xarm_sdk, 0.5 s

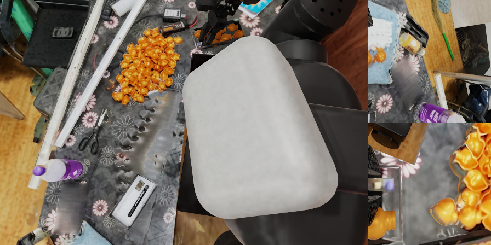R 159 -572 22, 36 21 -91, 38 -92 -7, 27. L 377 441 252, 75 -33 -57, -39 -92 1, 92. Camera 161 42 900, 3 -23 -97, -99 -14 0
right.set_servo_cartesian([158.6, -572.4, 22.5, -175.9, -24.3, 20.6])
right.set_gripper_position(250)
left.set_servo_cartesian([377.3, 440.8, 252.2, 178.9, -55.0, -22.3])
left.set_gripper_position(850)

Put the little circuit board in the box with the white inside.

right.set_servo_cartesian([158.8, -571.8, 20.3, -176.1, -23.7, 20.6])
right.set_gripper_position(64)
